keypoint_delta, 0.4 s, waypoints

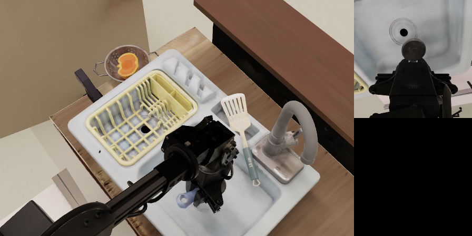R 33 637 210, -13 98 -16, 46 -8 -88, 19. Camera 746, 0 88 48, 100 0 0

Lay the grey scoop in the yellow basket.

R495489508514500485497503519
